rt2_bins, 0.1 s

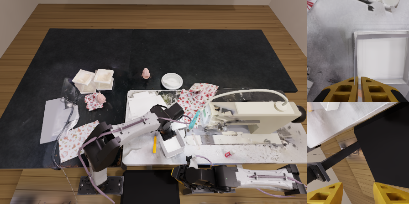R 31 -89 50, 17 63 -75, -39 -66 -64, 31. L 226 -61 94, 8 -24 -97, -94 -35 1, 2. Camera -83 30 889, 53 -2 -85, -1 -100 1

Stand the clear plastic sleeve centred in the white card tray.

0 128 128 128 128 128 128 169 129 127 127 129 129 128 255
